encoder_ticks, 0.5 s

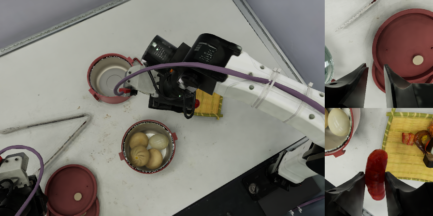R joints 30 102 96 -72 -7 -25, 297 -128 164, 12 22 -97, 83 -55 -2, 27. L joints 2 75 48 -39 9 17, 263 300 81, 40 -13 -90, -30 -96 1, 24. Camera 158 2 775, 23 -14 -96, -48 -88 1
2387,3208,3141,1225,1964,1762,27,2073,2899,2590,1600,2151,2241,24

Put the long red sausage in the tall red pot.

2512,3245,3214,1196,2076,2202,20,2073,2899,2590,1600,2151,2241,24
